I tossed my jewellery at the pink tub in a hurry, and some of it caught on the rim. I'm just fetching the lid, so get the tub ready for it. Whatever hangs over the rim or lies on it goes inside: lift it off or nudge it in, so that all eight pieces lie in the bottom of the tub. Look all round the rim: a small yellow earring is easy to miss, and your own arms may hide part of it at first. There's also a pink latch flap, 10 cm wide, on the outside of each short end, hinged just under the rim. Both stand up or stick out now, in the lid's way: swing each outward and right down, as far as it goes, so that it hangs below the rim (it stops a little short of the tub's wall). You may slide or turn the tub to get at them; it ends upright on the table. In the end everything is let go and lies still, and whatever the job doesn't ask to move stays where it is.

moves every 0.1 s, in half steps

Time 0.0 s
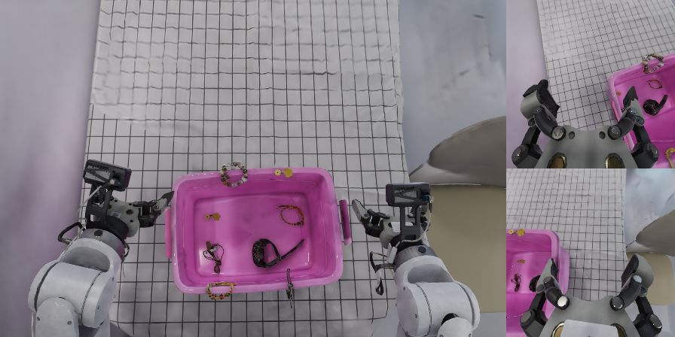C576 R574691279493560580600502507121e576684158 L454686285518559579598499478121e436680164

R488494504496486495460
R477488507490472489460
R474480512489468487460
R473480514490468485460
R472486516490468485463
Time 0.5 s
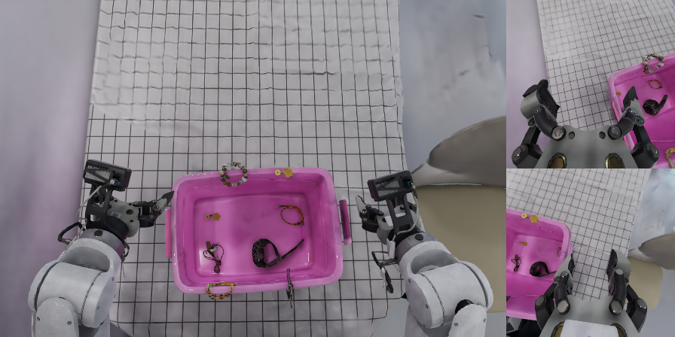C576 R567688281480568571595494532056e583683168 L454686285518559579598499478121e436680164

R469490516489468487478e557478556
R466492517491468488492e563472557
R470494515490468485500
R467498515489468484500
R464496518489468487500e542462565
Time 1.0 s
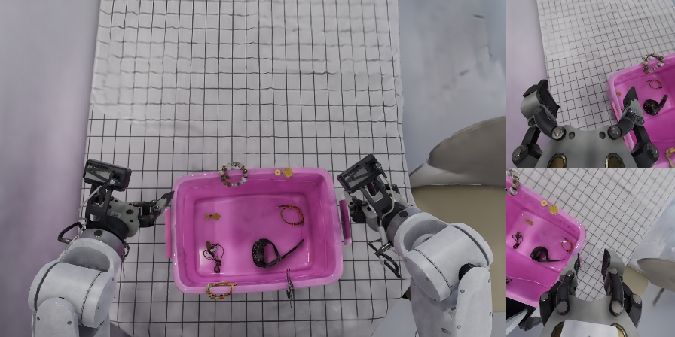C576 R557688283469577555580490559041e593677183 L454686285518559579598499478121e436680164

R462496517489468487500e548454564
R471498517490468485500
R466498517490468485500
R464498518489468487500e519450568
R457496516488466488500e527436570
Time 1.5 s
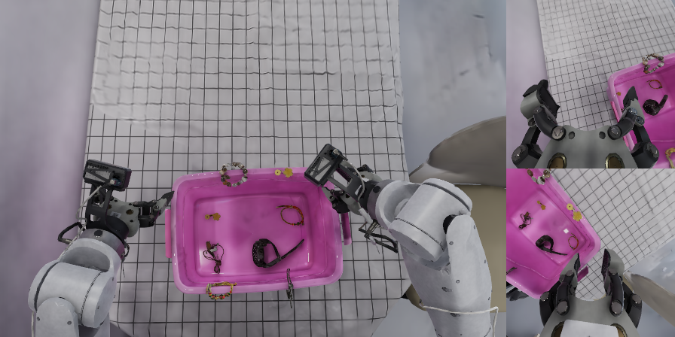C576 R546688286464586536557490582041e599666199 L454686285518559579598499478121e436680164

R472498518490468485500
R470498519490470485500
R462498517489468487500e501430568
R462494517490466485500e493426569
R467494520490468485500
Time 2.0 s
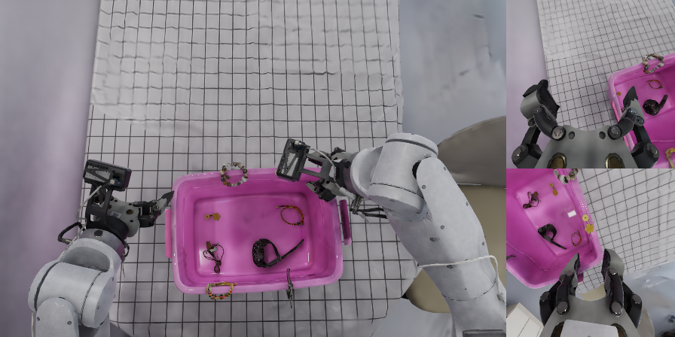C576 R538688289467593516528493596041e600650215 L454686285518559579598499478121e436680164

R480496514496482491500
R479496511495486492500
R476500509494480491500e480450537
R474496512494480491500e475450537
R488496509497490493500
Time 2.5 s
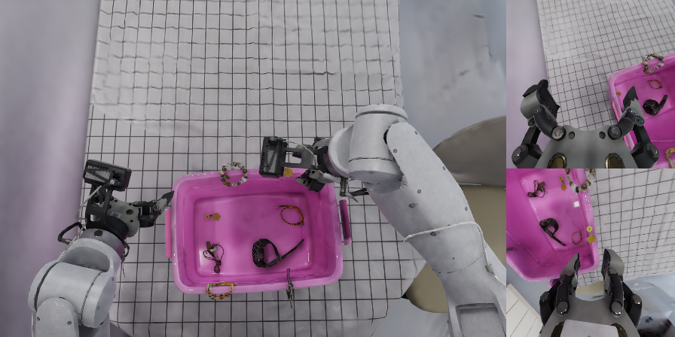C576 R532688292471596506512497599041e594640224 L454686285518559579598499478121e436680164

R490498505498492496500
R486500503496488495500
R482498506496488495500e485458521
R484498507498488496500e486454522
R492498509497490493500
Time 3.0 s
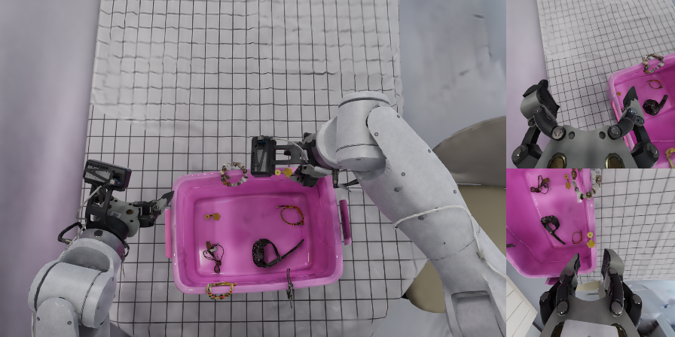C576 R529688293474597501503500600041e590633228 L454686285518559579598499478121e436680164

R490498505496492495500
R492498502
Re501484503
Re505484503
R505498503
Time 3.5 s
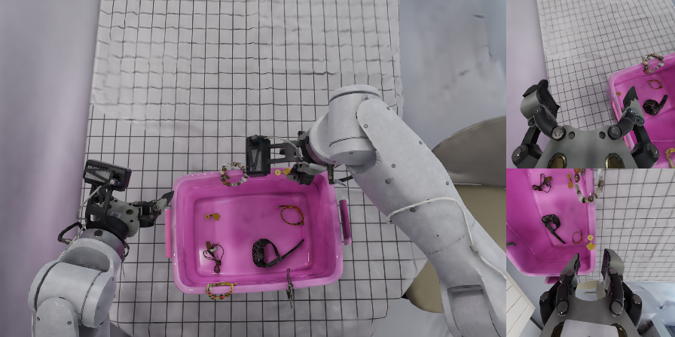C576 R527688293476597498499501600041e588630230 L454686285518559579598499478121e436680164

hold
hold
hold
hold
hold
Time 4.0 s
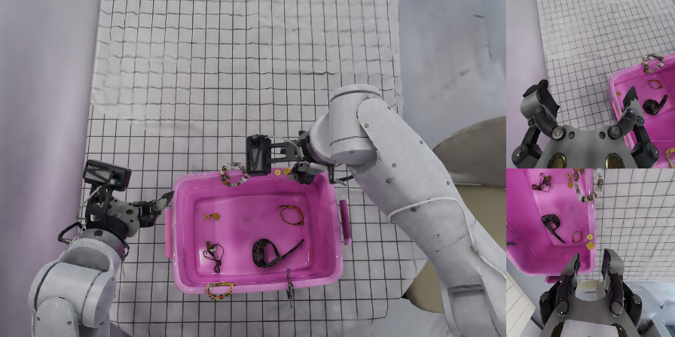C576 R528688293476597498499501600041e588630230 L454686285518559579598499478121e436680164

hold
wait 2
R500520500
R500536500
R499542497
R498534496e501488503
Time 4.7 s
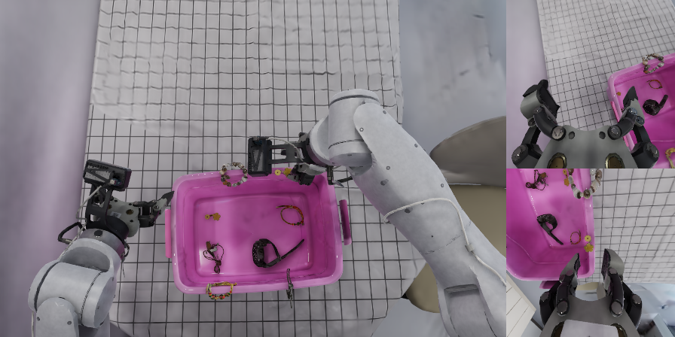C576 R527694294475597499500501600041e587632229 L454686285518559579598499478121e436680164

R496526495e502478504
R506518501
R505516503
R502516501
R499518497e501490503
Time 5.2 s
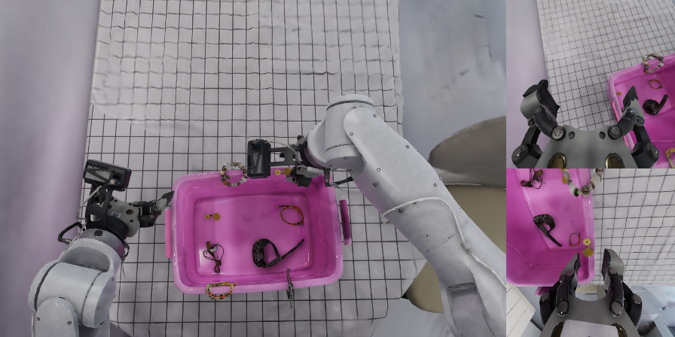C576 R528698294475597499500501600041e588630230 L454686285518559579598499478121e436680164

R496518495e501488503
R501512498
R500504500
hold
hold
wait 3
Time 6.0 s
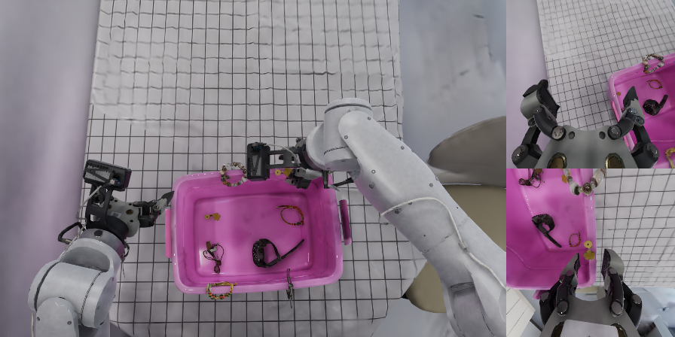C576 R528700293475597499500502600041e588628230 L454686285518559579598499478121e436680164

R497500501501500498470
R498500499501500498470
R498500499500500500481
R500500500500500500492
R500498500500500500492
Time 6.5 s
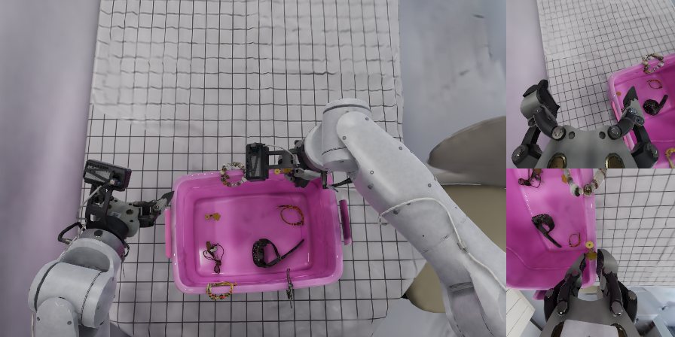C576 R528700293476597499500501600019e587628230 L454686285518559579598499478121e436680164

R500498500500500500492e501486503
R500484500e505478503
R503468502
R499458502
R501458503
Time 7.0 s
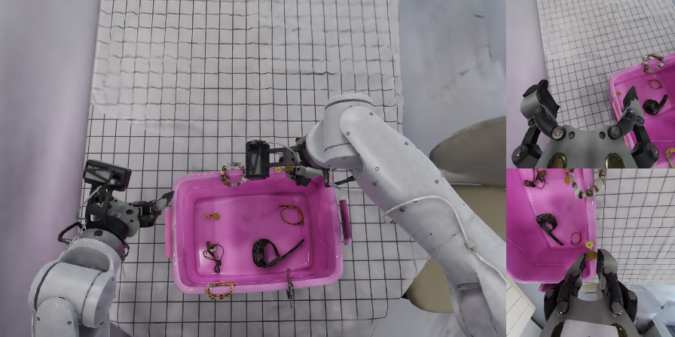C576 R528694293477597498500502600019e588624231 L454686285518559579598499478121e436680164

R499474502
R499490502
hold
hold
R492508471
R485516444500504500490
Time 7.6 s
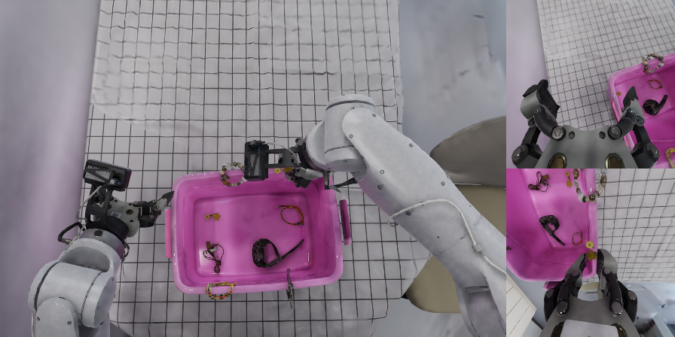C576 R526692290476597500501501600019e590623230 L454686285518559579598499478121e436680164

R485520437
R490536443499502497490
R492550448
R490550452
R494558464498502499490
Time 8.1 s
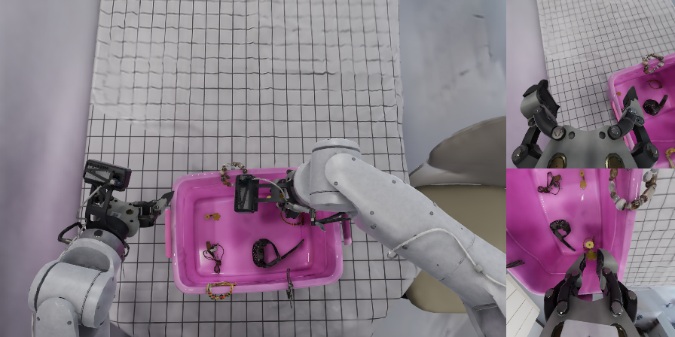C576 R523702278477597501503500600019e596628227 L454686285518559579598499478121e436680164

R495568474
R497568475
R496568479497502498490
R496572484
R496568484
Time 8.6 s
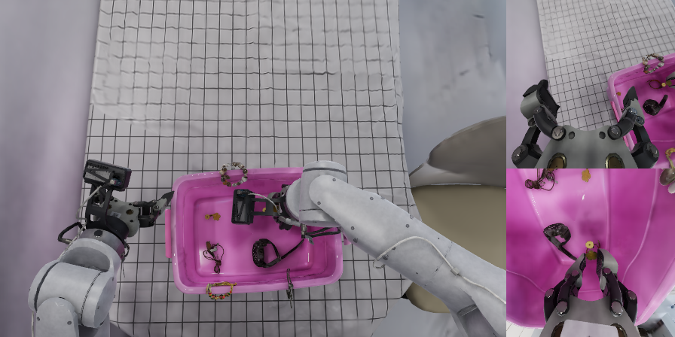C576 R522718274478598501505501600019e594635226 L454686285518559579598499478121e436680164

R496570484498502499490
R497570486
R496566484
R497540489
R496532491498502499490
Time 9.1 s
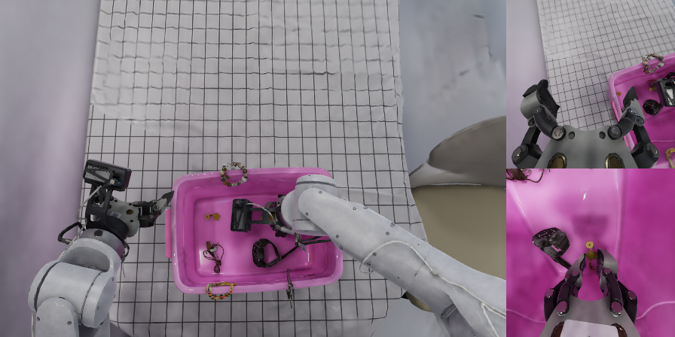C576 R522732272478598501507501600019e592642224 L454686285518559579598499478121e436680164

R497534493
R496536491
R498528492
R497522493e495518492
R499520495e495518492
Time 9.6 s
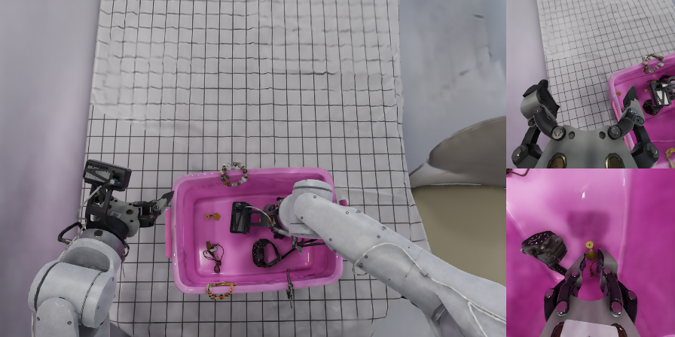C576 R522738271479598501507501600019e590645223 L454686285518559579598499478121e436680164

R495518492
R496516495
R496516495
R498514496
R498508496
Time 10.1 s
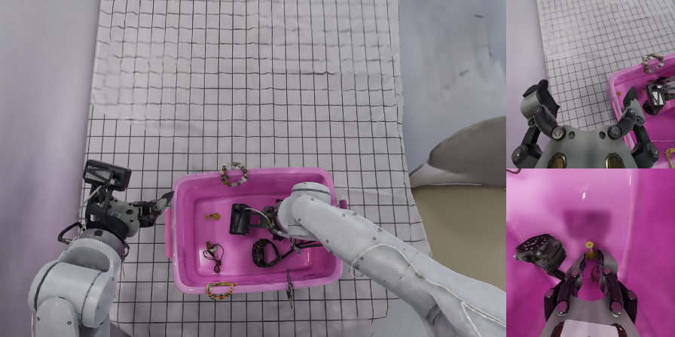C576 R522741270479598501508501600019e589647223 L454686285518559579598499478121e436680164

R498504496
R498502496
R499502497
R499502497
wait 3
R498500499500502500534
R500500500500502500534
R496456502500516500525
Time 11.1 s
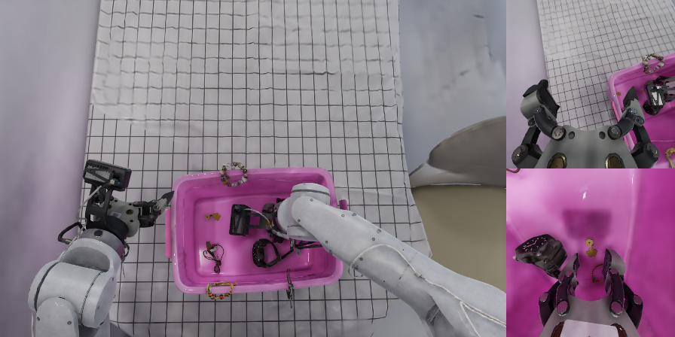C576 R521741269479598500510502599048e589647223 L454686285518559579598499478121e436680164

R492412505502530501507
R482394517503534502500
R480400525503536502500
R473402526502536504500
R472402523501536503500e494482510
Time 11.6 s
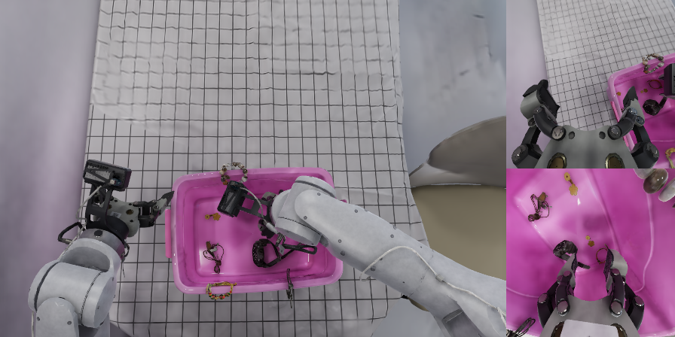C576 R517717273480598508541501591051e592641224 L454686285518559579598499478121e436680164

R471402525502536501500e486478515
R466402521502534504500
R467408524503534502500
R468414525503534502500
R467430524501534503500
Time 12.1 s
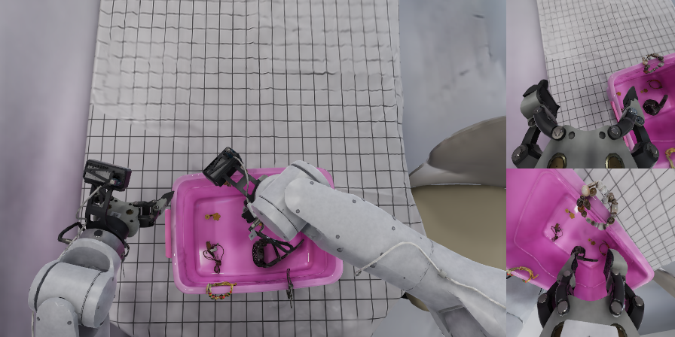C576 R509696278483597515569500573051e587635229 L454686285518559579598499478121e436680164

R471446529501536503500e467450524
R471464529502536501500e463452522
R478472536504534498500
R483486520502520501500
R483492516500518500500
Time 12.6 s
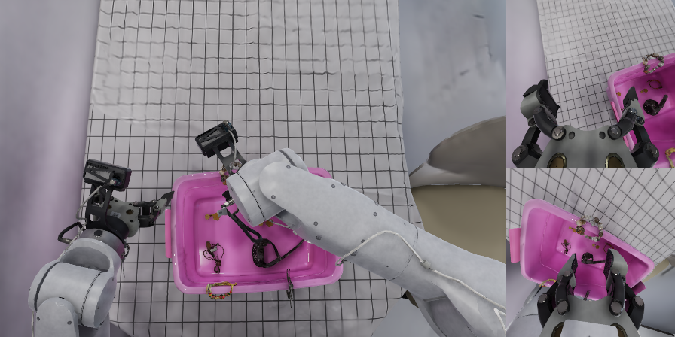C576 R503689284487597520586501552051e579628233 L454686285518559579598499478121e436680164

R485494521500524500500e470474510
R481494519502522501500e470470510
R493494515503512499500
R494496510500510500500
R493496512500512500500
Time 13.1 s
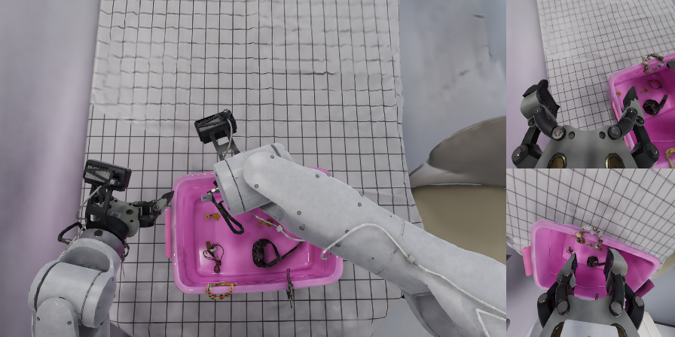C576 R500689288490597522592501539051e573624234 L454686285518559579598499478121e436680164

R491496511500514500500
R491494511500514500500e481482505
R490494513500514500500e479480504
R494494513501510498500
R497496505
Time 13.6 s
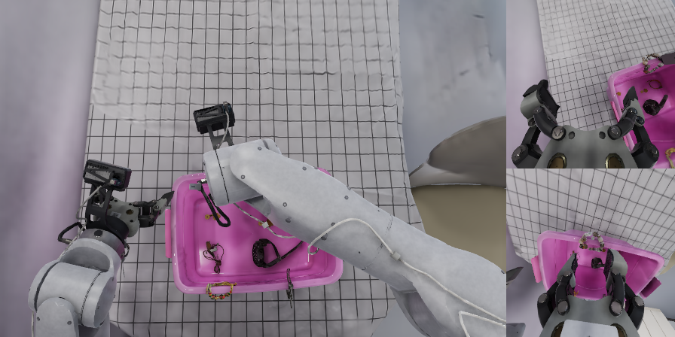C576 R498688291492597523596501530051e569622235 L454686285518559579598499478121e436680164

hold
hold
hold
hold
hold
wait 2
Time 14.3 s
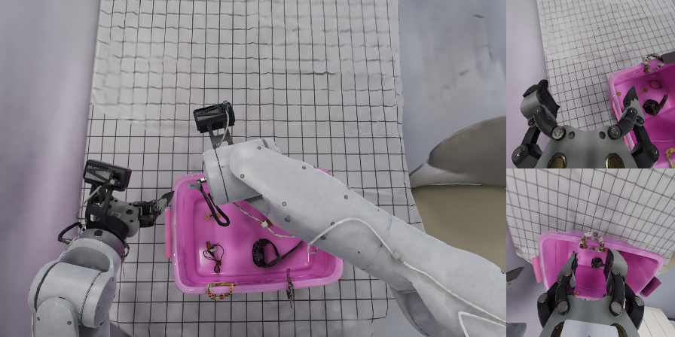C576 R498688291492597523596501529051e568622235 L454686285518559579598499478121e436680164

R499520502497504501526
R499536502496508500526
R499540497496508500516
R498530496
R498526499
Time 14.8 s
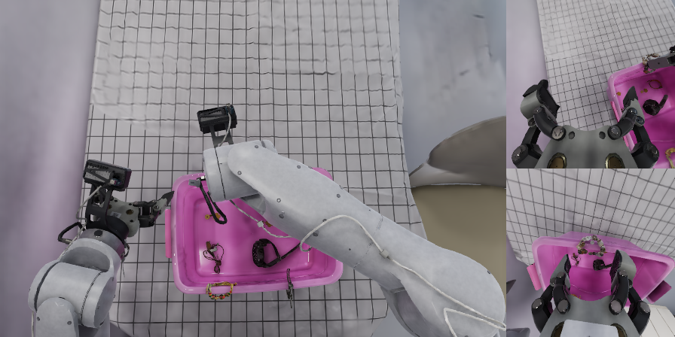C576 R498694291494597521597501524077e566625234 L454686285518559579598499478121e436680164

R498522499
R499520497
R499518497
R500518500498500499500e493498500
R500518500e493498500
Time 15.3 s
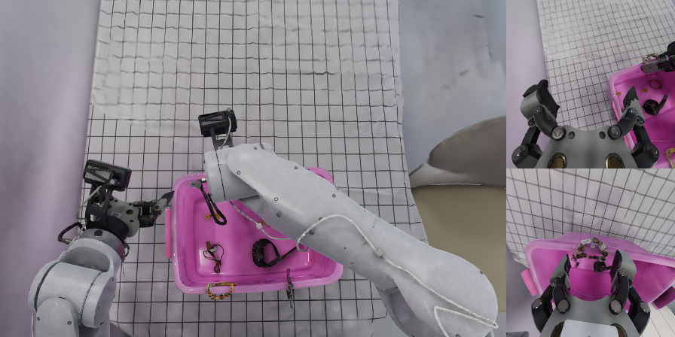C576 R498699291494598520597501524077e565627234 L454686285518559579598499478121e436680164

R501510503
R499504502
hold
hold
hold
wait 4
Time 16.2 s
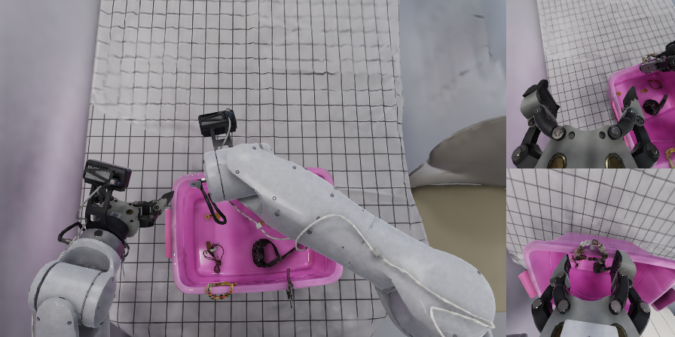C576 R498700291494598520597501524077e565627234 L454686285518559579598499478121e436680164

R500500500500500500476
R500500500500500500476
R500500500500500500484
R503502499
hold
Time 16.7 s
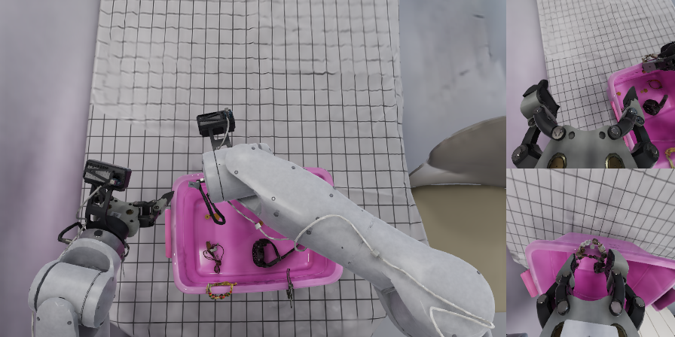C576 R497699291493598521597501524054e565626234 L454686285518559579598499478121e436680164

R503500499
R503482499
R504462500
R502448504
R502446504
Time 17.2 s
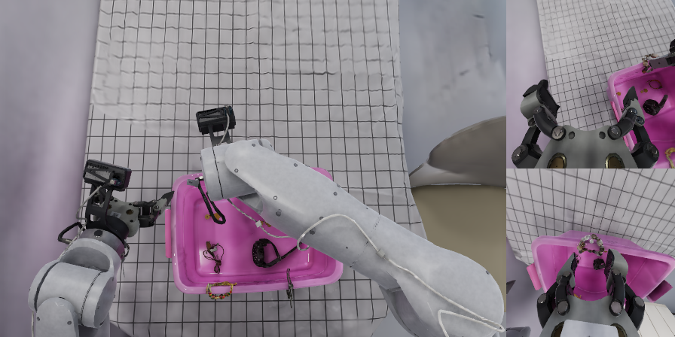C576 R497693291494598520597501524053e565623235 L454686285518559579598499478121e436680164

R501466503
R502486504
R502496501
hold
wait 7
R513512501498508499478
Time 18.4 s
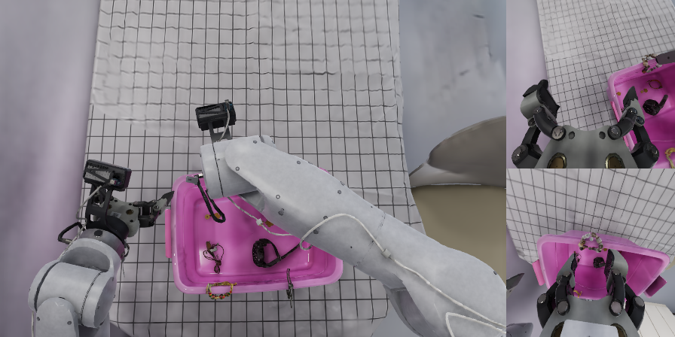C576 R498690291494598520597501523049e566622235 L454686285518559579598499478121e436680164

R524522503498512499477
R527528502497512501486
R521524501497510501500
R510522499
R503520499
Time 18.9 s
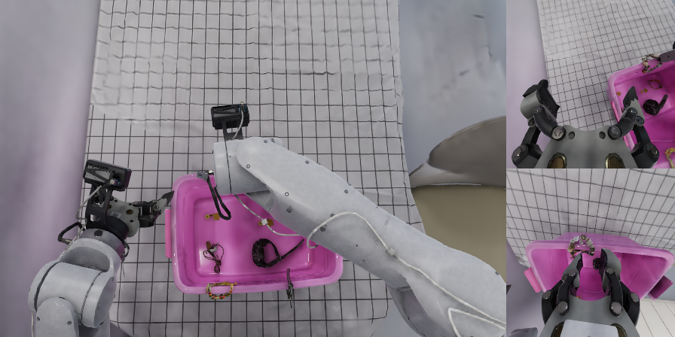C576 R502695292496598520599501516031e568624234 L454686285518559579598499478121e436680164

R501520498
R502518501e496498500
R500518500e495498501
R503516502
R500512500
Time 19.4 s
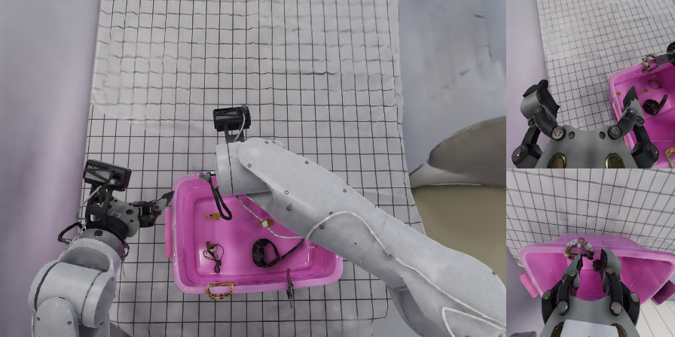C576 R503698292496598520599501515031e568625234 L454686285518559579598499478121e436680164

R498508499
R498504499
R498504499
R498504499
R498504499
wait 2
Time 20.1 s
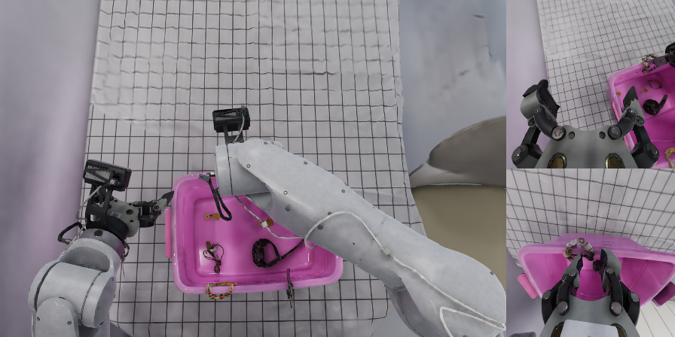C576 R502699292496598519599501515031e568625234 L454686285518559579598499478121e436680164

hold
hold
R500500500498500499476
R500500500498500499476
R503500499500500500487
hold
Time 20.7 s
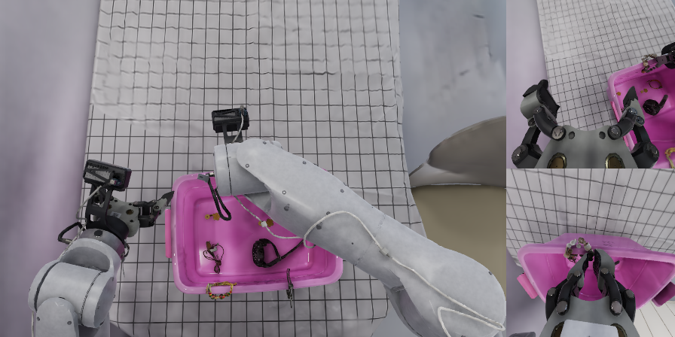C576 R502699292496598519599501516009e567625234 L454686285518559579598499478121e436680164

R500498500
hold
R496470500
R491442499
R483424497502496501500
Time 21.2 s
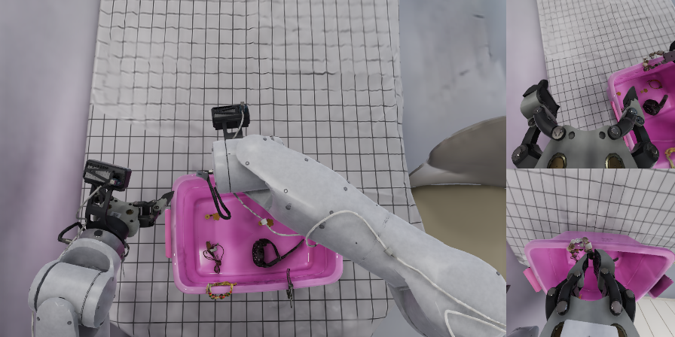C576 R502693291496598518599501515009e567621235 L454686285518559579598499478121e436680164

R479420492502492501500
R476420490502492501500
R477418491503492499500
R484450495e493458500
R491480499e496476500
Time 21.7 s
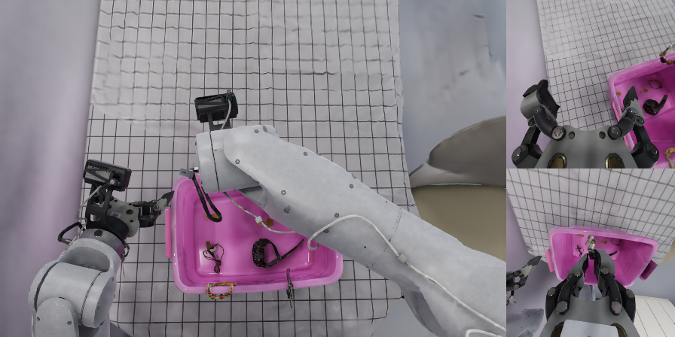C576 R498677289495598518598501520009e567611235 L454686285518559579598499478121e436680164

hold
hold
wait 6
R496504472500488504500
R493510442500476507500
R498510442500478507500
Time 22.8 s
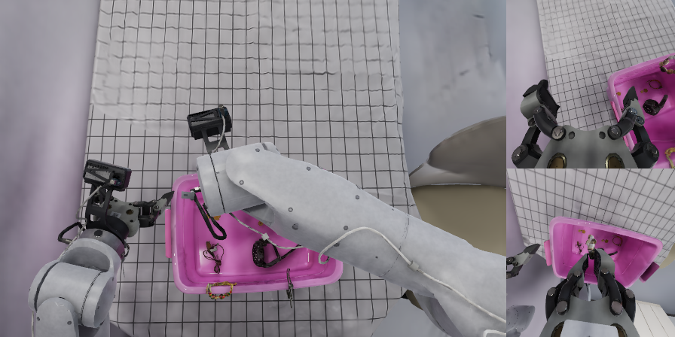C576 R496678282491598519595503531009e572611235 L454686285518559579598499478121e436680164

R499514443500478507500
R496516437500476507500
R498518442500478504500e536506494
R499532455501482505500e529516494
R501550461503486507500
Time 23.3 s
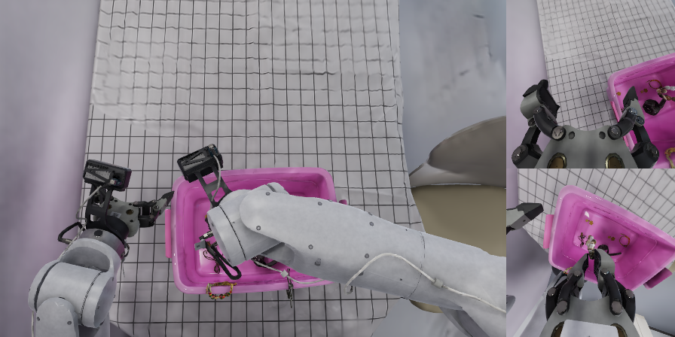C576 R494683269481597518587508549009e580615234 L454686285518559579598499478121e436680164

R501560456501486505500
R501568468498490503500
R499574483499496502500
R500578488501500503500
R502550492
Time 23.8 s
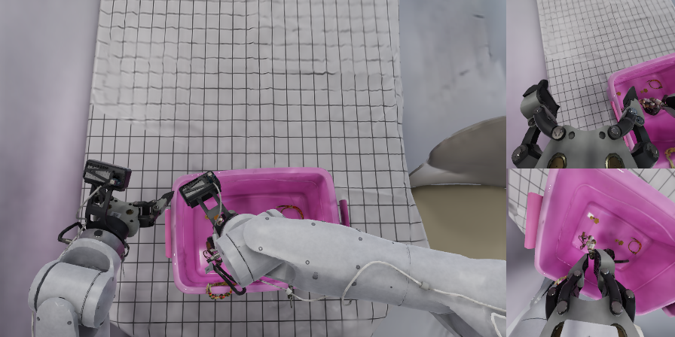C576 R493699263477596518583510555009e583625232 L454686285518559579598499478121e436680164

R502550492
R500562496501500503500
R500578488
R503550490
R501548494502500501500e500540488
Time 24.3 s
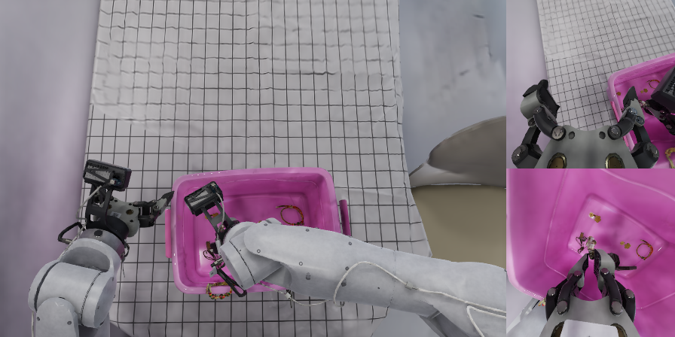C576 R493712261475595519583511555009e583634230 L454686285518559579598499478121e436680164

R498562496e500550484
R499580486498500503500
R514572492501500503500
R524560496502498501500
R529550499
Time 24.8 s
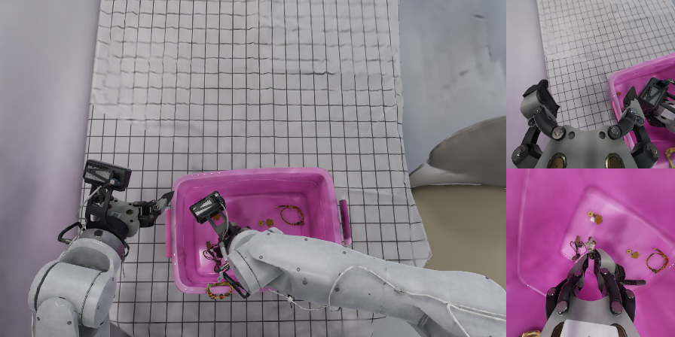C576 R494727260472594520581512557009e583643227 L454686285518559579598499478121e436680164

R522536502
R522526502503500499500
R523522505
R525520501
R518516501500500500500
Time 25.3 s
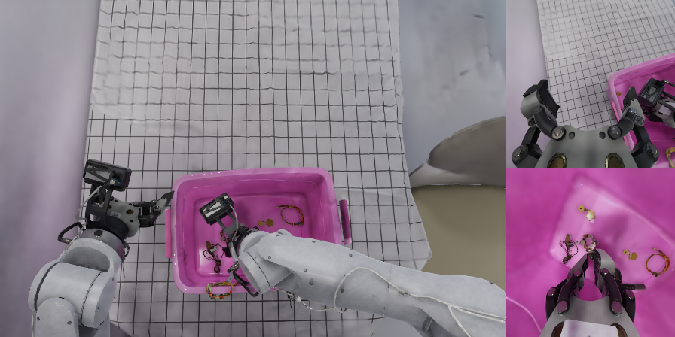C576 R498733261471593521581511558009e586645225 L454686285518559579598499478121e436680164

R517516503
R518516501503500499500
R520514503
R516514500
R512510500
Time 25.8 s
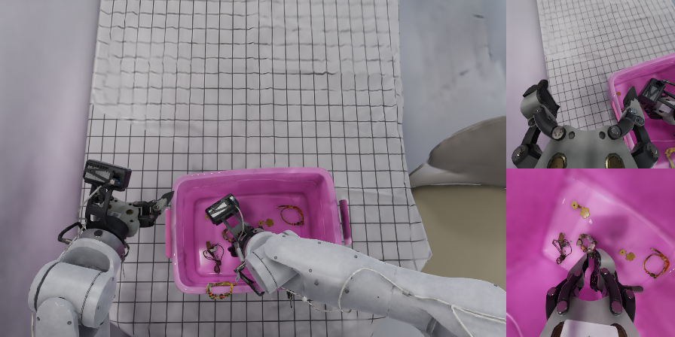C576 R501735261471593522580511559009e588646224 L454686285518559579598499478121e436680164

R509508501
R506506501
R506504501
R504504500
R504504500
R504502500
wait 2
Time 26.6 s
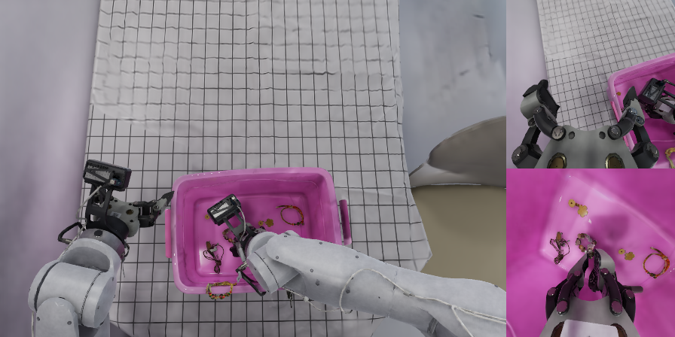C576 R502736261471593522580511558009e588646224 L454686285518559579598499478121e436680164

hold
hold
R500500500500500500517
R500500500500500500517
R500458496492496493511
R498418492484492483500
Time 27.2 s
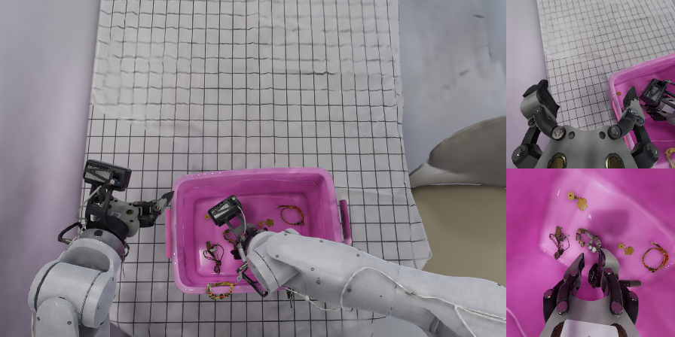C576 R504732259476596517580510559024e588643225 L454686285518559579598499478121e436680164

R486394489489494487500
R479394478494496494500
R482400461493494496500e502460513
R485400463496494495500e500462512
R485402463496496495500
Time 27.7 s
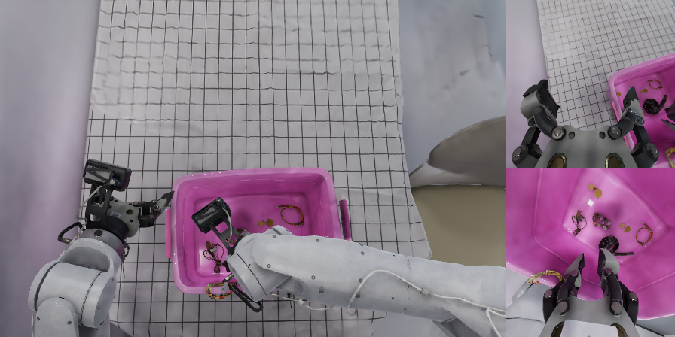C576 R501707251484598508579508561024e586630230 L454686285518559579598499478121e436680164

R485402463494496494500
R482408452491494492500
R482414445490492489500
R485446451490492489500
R488474467494494491500
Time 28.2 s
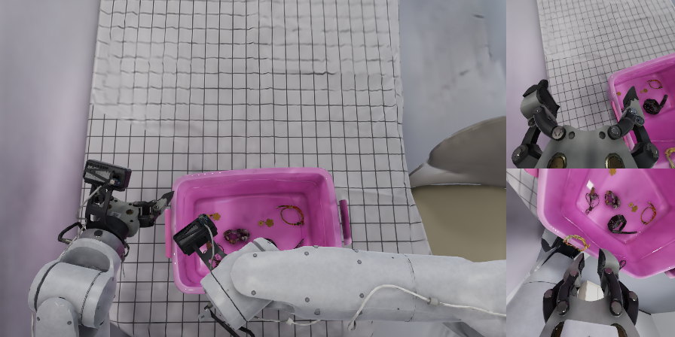C576 R499689239492600498577507563024e581619233 L454686285518559579598499478121e436680164

R492492474494496494500e475460506
R494494480496496495500e478456505
R499494490499498495500
R496494488498498496500
R498496485496498495500e482470503
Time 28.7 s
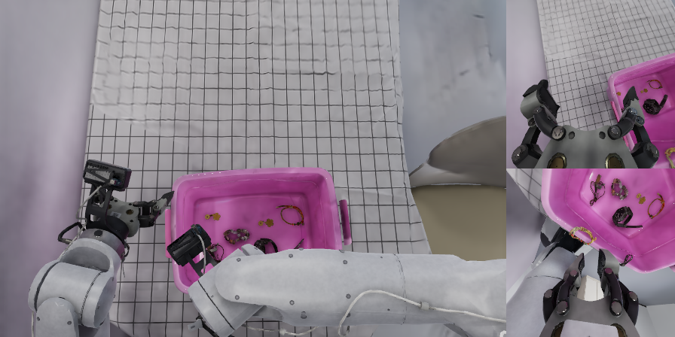C576 R498689234496600493576507564024e577613234 L454686285518559579598499478121e436680164

R498496485496498495500e480462502
R498494492499496495500
R498496496
R497498498
hold
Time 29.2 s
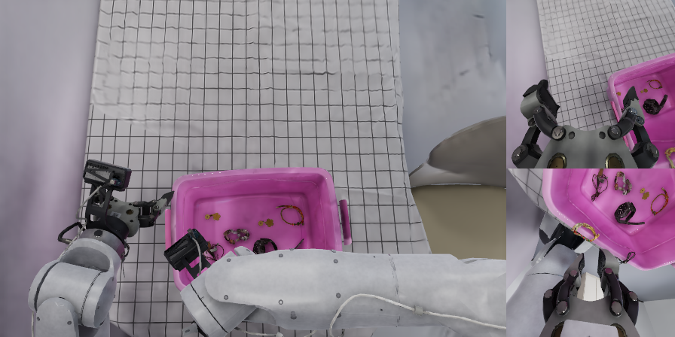C576 R498688232499600492576506565024e575609235 L454686285518559579598499478121e436680164

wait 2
R502514501496510500500
R502528504491520499500
R503536502488522500500
R503532502491516499500
R503528502494512499500e497500501
